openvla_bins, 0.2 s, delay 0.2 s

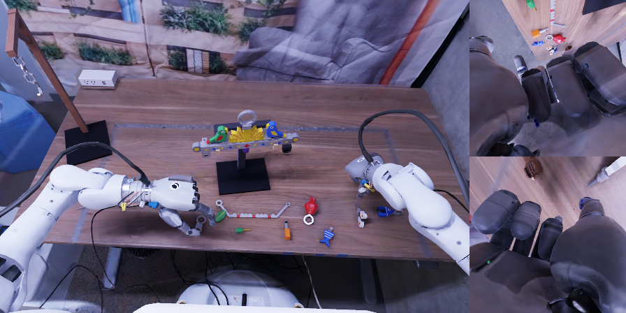R 374 92 907, 41 55 72, 0 79 -61, 37, tips -52 -141 240, -48 -185 240, -19 -135 143, 4 -133 146, 21 -137 140. L -79 185 789, 43 61 66, 83 -55 -3, 35, tips -82 144 217, -82 188 217, -35 141 113, -14 141 110, 7 145 107. Camera 881, 0 -58 -81

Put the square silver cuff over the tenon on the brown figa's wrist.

150 123 138 131 142 131 107 128 128 128 128 128 128 128 128 128 128 128 128 128 128 128 128 134 131 139 128 140 101 128 128 128 128 128 128 128 128 128 128 128 128 128 128 128
